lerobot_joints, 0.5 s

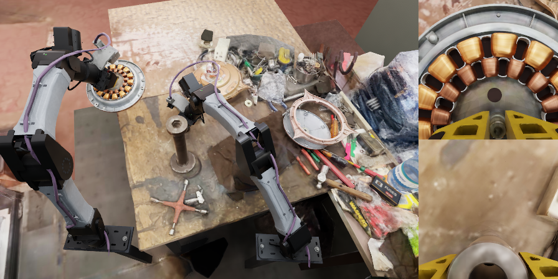R joints 37 146 135 -56 -14 -24, 440 73 54, 15 42 -89, 90 -44 -5, 41. L joints 6 106 108 -58 19 32, 466 304 248, 57 -27 -78, -51 -86 -7, 11. Camera -112 -40 874, 50 1 -87, 5 -100 2
{"right_j1.pos": 37.1, "right_j2.pos": 146.2, "right_j3.pos": 135.0, "right_j4.pos": -55.9, "right_j5.pos": -14.1, "right_j6.pos": -23.5, "right_grip.pos": 44, "left_j1.pos": 5.8, "left_j2.pos": 105.6, "left_j3.pos": 108.4, "left_j4.pos": -58.2, "left_j5.pos": 19.2, "left_j6.pos": 32.2, "left_grip.pos": 12}

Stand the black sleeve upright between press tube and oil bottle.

{"right_j1.pos": 36.9, "right_j2.pos": 142.9, "right_j3.pos": 128.9, "right_j4.pos": -45.9, "right_j5.pos": -15.5, "right_j6.pos": -23.7, "right_grip.pos": 0, "left_j1.pos": 5.8, "left_j2.pos": 105.5, "left_j3.pos": 108.1, "left_j4.pos": -54.3, "left_j5.pos": 19.9, "left_j6.pos": 32.4, "left_grip.pos": 0}
